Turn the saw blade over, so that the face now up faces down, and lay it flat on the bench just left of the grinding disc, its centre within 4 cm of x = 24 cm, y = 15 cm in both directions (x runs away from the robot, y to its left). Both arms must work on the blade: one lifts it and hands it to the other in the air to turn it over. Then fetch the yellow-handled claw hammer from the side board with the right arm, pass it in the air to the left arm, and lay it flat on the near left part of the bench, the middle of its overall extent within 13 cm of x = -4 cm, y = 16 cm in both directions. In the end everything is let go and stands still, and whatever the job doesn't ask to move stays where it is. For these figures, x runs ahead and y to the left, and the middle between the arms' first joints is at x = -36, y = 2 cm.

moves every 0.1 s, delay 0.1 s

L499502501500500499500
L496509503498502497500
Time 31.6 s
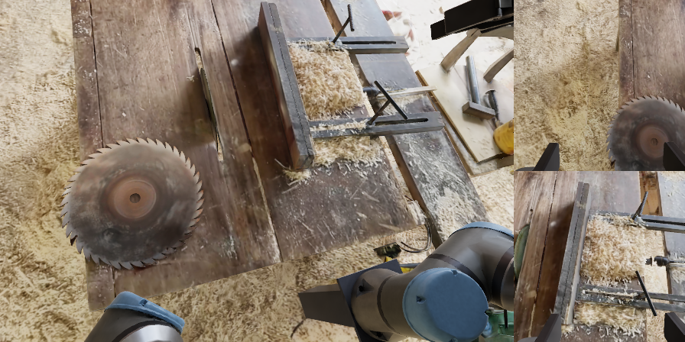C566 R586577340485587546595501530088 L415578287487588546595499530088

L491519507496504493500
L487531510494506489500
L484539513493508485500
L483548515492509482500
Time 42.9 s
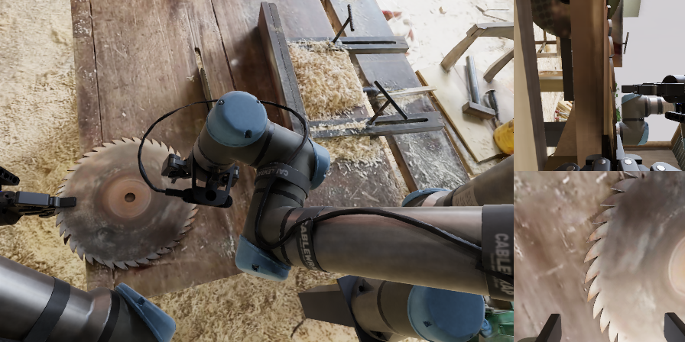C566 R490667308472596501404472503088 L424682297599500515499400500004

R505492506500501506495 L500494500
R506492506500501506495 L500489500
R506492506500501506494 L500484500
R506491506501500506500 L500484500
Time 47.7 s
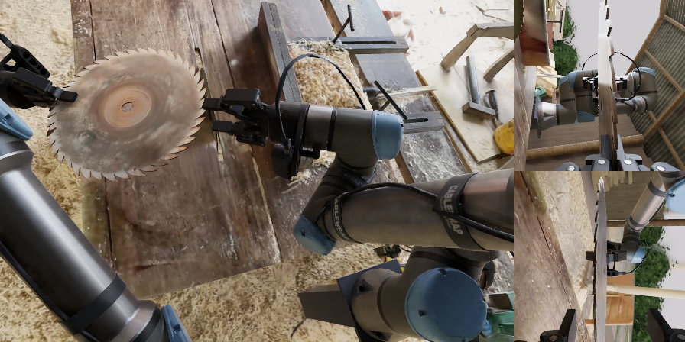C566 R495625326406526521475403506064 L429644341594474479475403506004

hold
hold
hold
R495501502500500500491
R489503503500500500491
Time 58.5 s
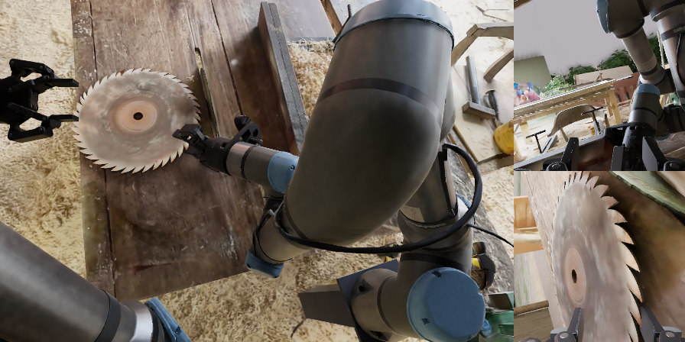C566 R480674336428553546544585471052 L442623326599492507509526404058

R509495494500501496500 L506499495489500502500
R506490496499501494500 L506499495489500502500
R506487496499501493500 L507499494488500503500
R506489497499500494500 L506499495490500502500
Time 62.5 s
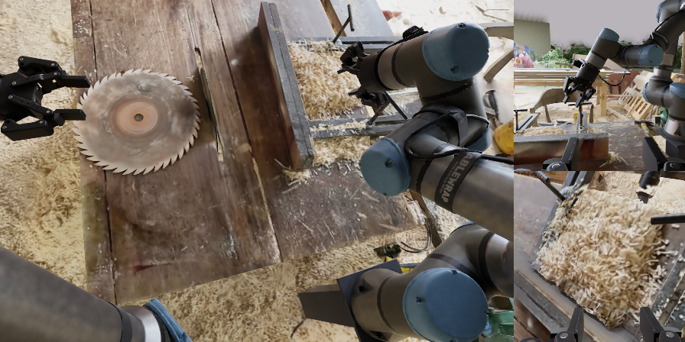C566 R586638364498587549555542428052 L449613322600500509509500400058

R610476455492516493500
R602478445492515495500
R590480438491515496500
R578482433491514497500
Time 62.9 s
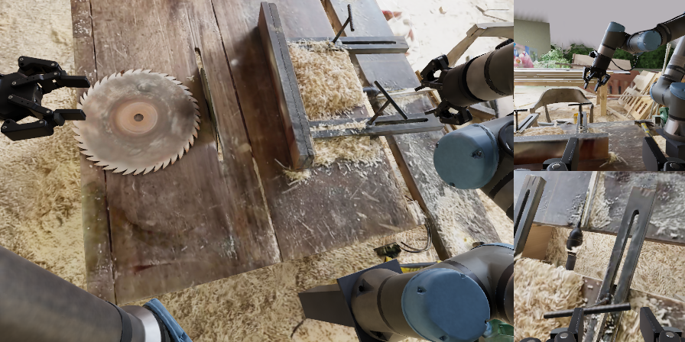C566 R627630343515592536540527413052 L449613322600500509509500400058

R566485432492513497500
R555487432493511498500
R543489437494511499500
R532490444494509500500
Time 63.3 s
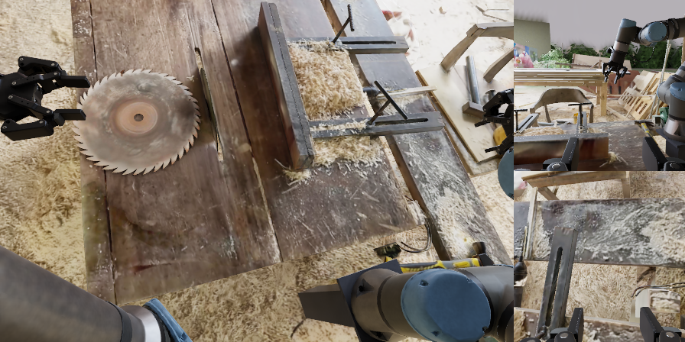C566 R645626321522594525529518406052 L449613322600500509509500400058

R523493454495507500500
R516494465497505500500
R509496479499503500500
R504497491
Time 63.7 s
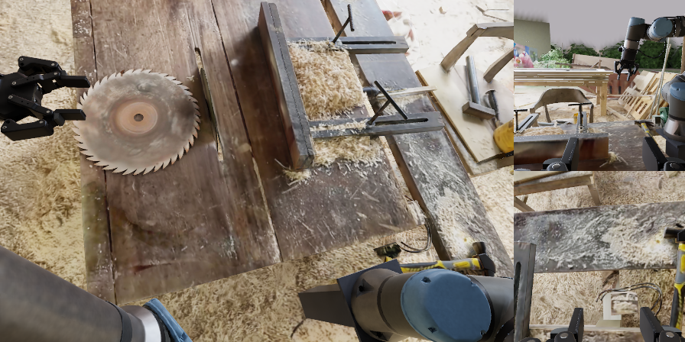C566 R652625307523595519522514403052 L449613322600500509509500400058

R501499498
hold
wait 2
R502502502
R508511504498501501500
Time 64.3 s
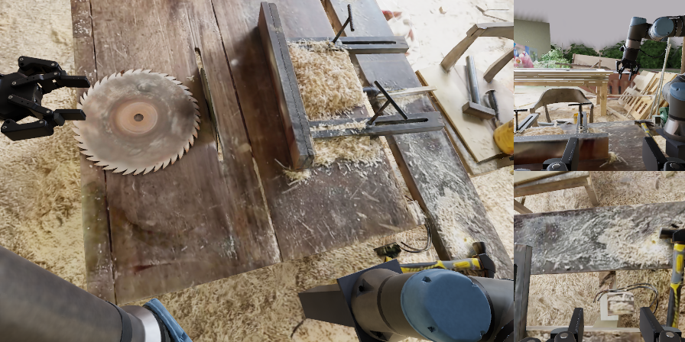C566 R653625307523595519522514403052 L449613322600500509509500400058

R518525506496502502500
R529540504493503503500
R538554500493503504500
R546566492492504505500
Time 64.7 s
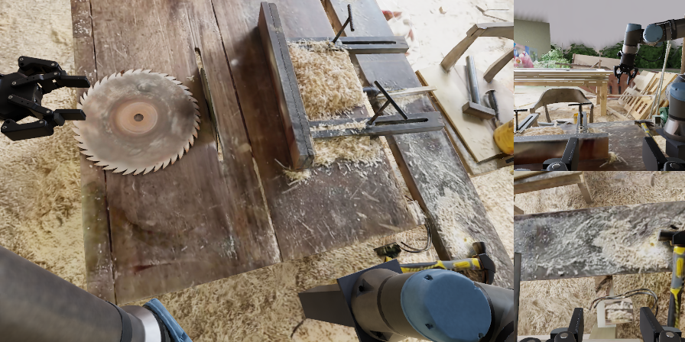C566 R661636309521597512519508402052 L449613322600500509509500400058

R550576481493504506500
R550582468493505507500
R545586456494504508500
R538585447495505509500
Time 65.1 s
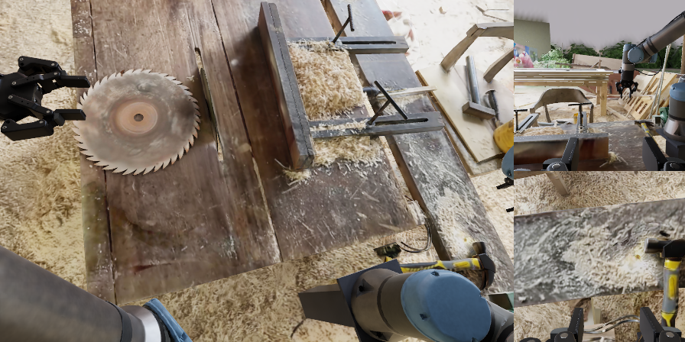C566 R679665299513599503513501401052 L449613322600500509509500400058

R528580442497504509500
R518571442498504508500
R509559447499503507500
R503544458500503506500
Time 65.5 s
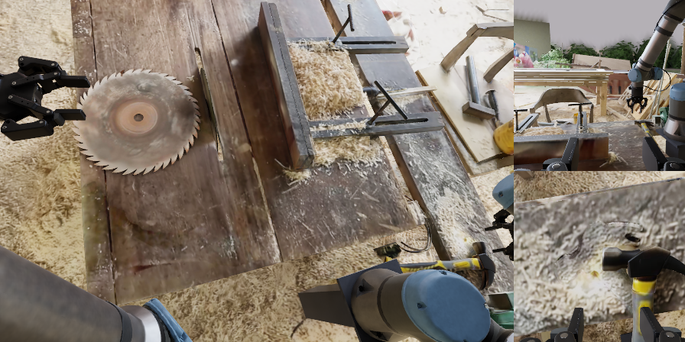C566 R688691279503600500508499400052 L449613322600500509509500400058

R499527473500502504500
R498512488
R499504496
hold
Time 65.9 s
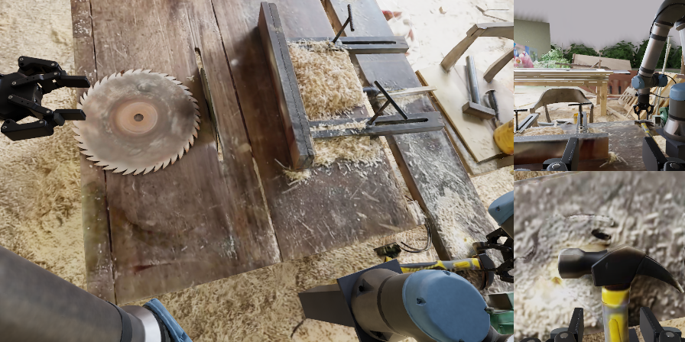C566 R687697273500600500506500400052 L449613322600500509509500400058

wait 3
R500505499 L504500499
R500511498 L509499498
R500515496 L513499497
R500515496 L514498497
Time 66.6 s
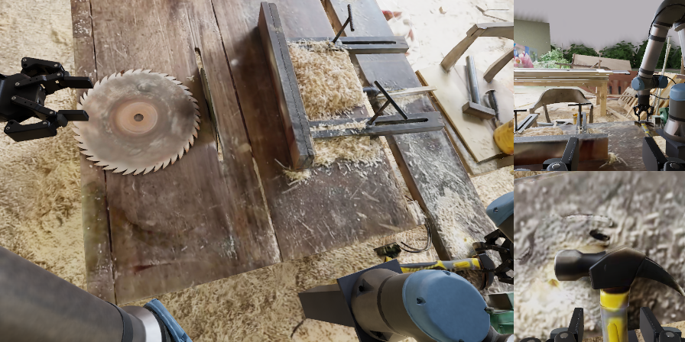C566 R688701272500600500506500400052 L452613321600500509509500400058

R500515497 L514499497
R500515498 L514499497
R500516499 L514499497
R500515499 L514498497
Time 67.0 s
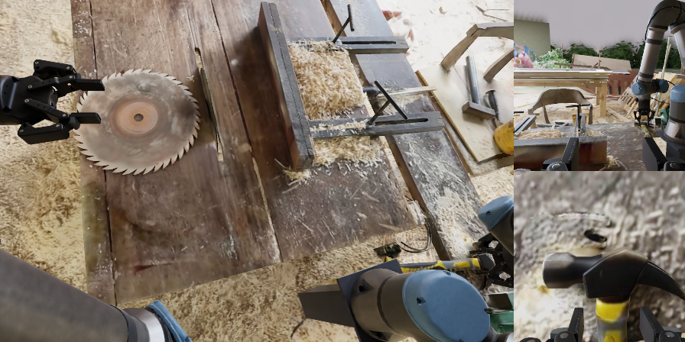C566 R688706271500600500506500400052 L457613320600500509509500400058

R500512500 L514498497
R500508499 L514498497
R500503500500500500460 L514499497
R500501500500500500460 L514499497
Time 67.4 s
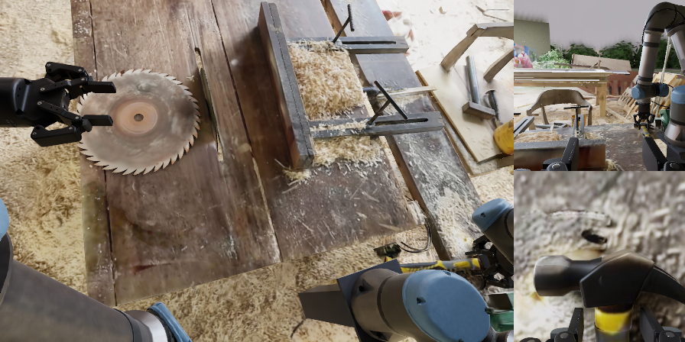C566 R688709271500600500506500400045 L462613319600500509509500400058

R500499500500500500460 L514499496
R500498500500500500463 L514498496
R500497500500500500467 L514498496
R501497501501500500467 L514498497
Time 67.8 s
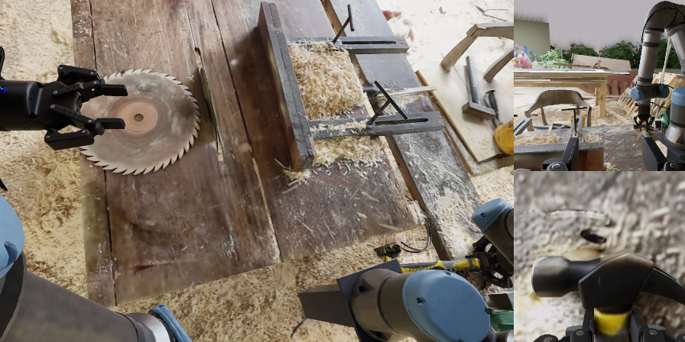C566 R688709271500600499506499400033 L466612318600500509509500400058

R501497501501500500467 L514498497
R500497501 L514498497
R501492502 L514496497
R501488502 L513495497
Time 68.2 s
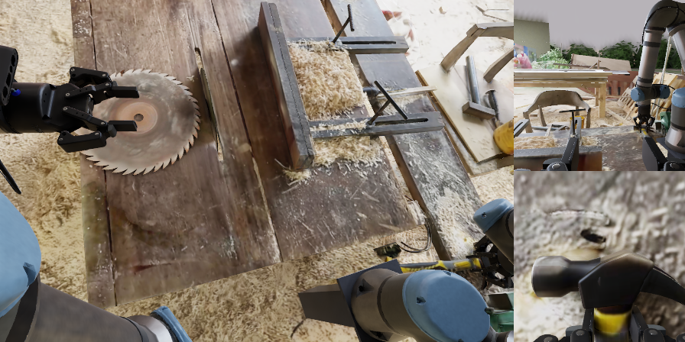C566 R687707271499600500506500400033 L472611317600500509509500400058

R501490502 L508496498
R502490504 L507495498
R502490506 L508493499
R503486509 L510489499
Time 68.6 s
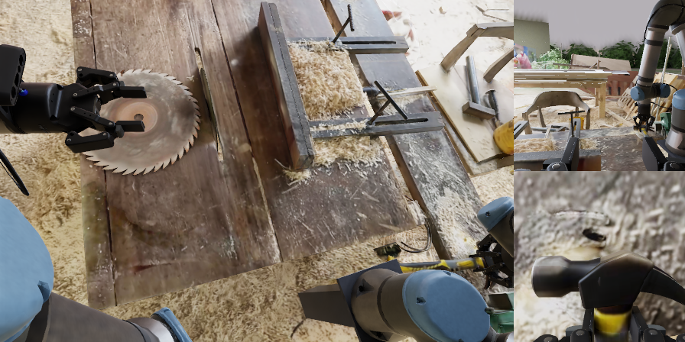C566 R688704271499600500506500400033 L474610317600500509509500400058

R502486509 L508488499
R502486509 L506487499
R502485507 L505486500
R503485507 L504486500
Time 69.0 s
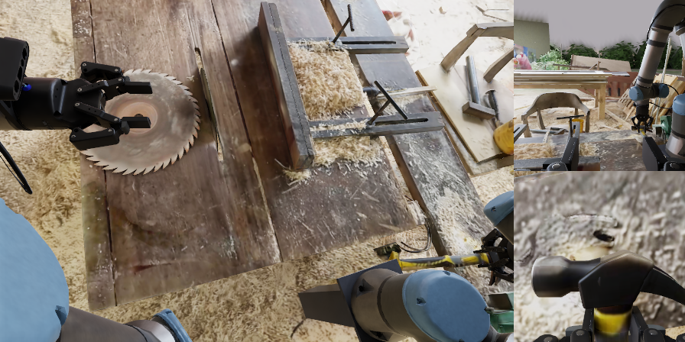C566 R688700274499600500506500400033 L477606317600499509509500400058

R502485506 L504486500
R502490504 L503491500
R501495502 L502495500
R502499502
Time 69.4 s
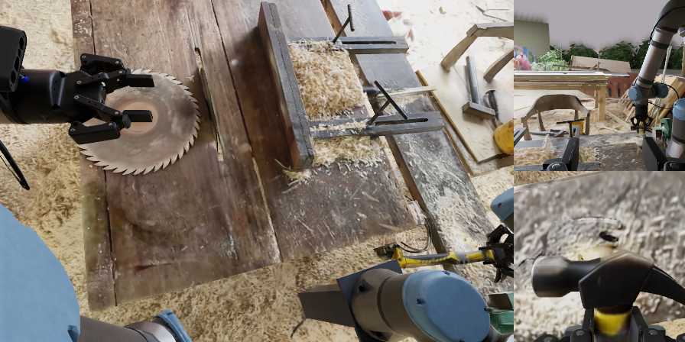C566 R688696275499600500506500400033 L478602317600500509509500400058

R501499502
R501499502
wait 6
R497495504501500501490
R487482515506501504490
R472463530512502509490
R457443542518503514490
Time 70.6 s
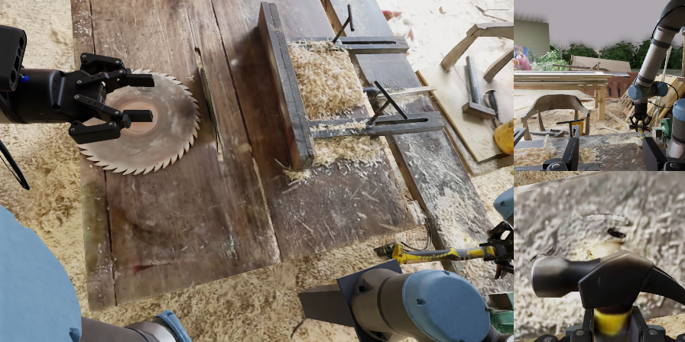C566 R684690280495600507505507400033 L478602317600500509509500400058

R446427547521503518490
R438416545522503519490
R435413538521502519490
R438417529519502518490
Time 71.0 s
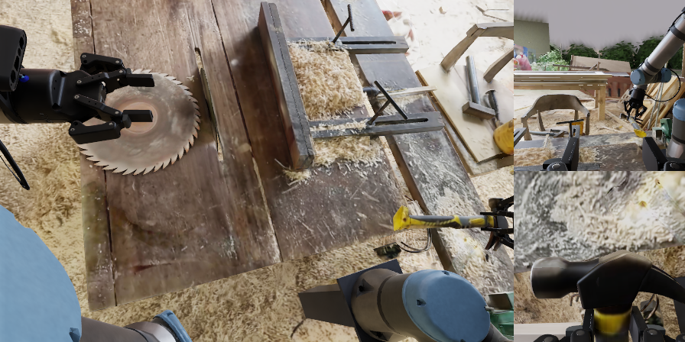C566 R663662296474591533497533406033 L478602317600500509509500400058

R449431520515501515490
R467454511510501510490
R485480505504500505490
R496496501
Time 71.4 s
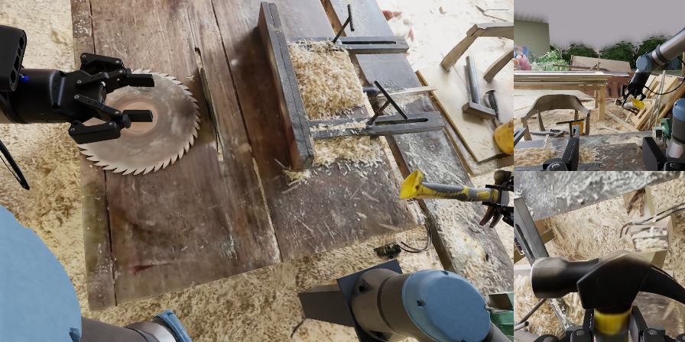C566 R649643301461580545490545411033 L478602317600500509509500400058

hold
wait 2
R496499501501499501490
R487497507501496503490
R473494515502492507490
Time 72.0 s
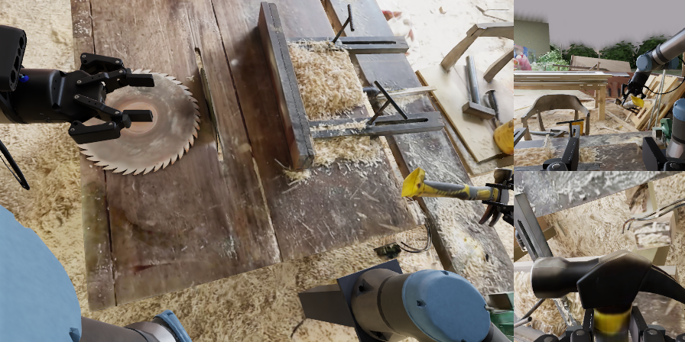C566 R646643303458579545492546411033 L478602317600500509509500400058

R457490523503487512490
R444484528504483517490
R432478530504480520490
R422472529503478523490
